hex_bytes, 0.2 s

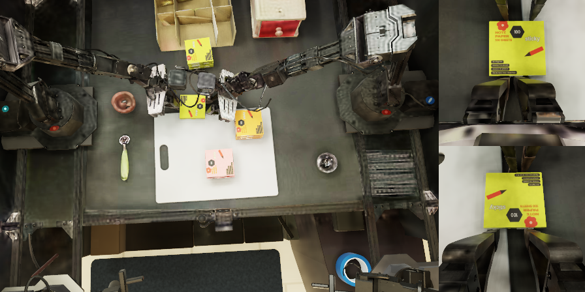R -32 984 323, -60 79 -9, 1 12 99, 31. L -130 987 334, 51 85 -12, -1 -13 -99, 4. Camera 1002, 0 98 20, 100 0 0

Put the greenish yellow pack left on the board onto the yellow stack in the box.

87F8007C57FB84D80A73280F80C7DB804833811F18
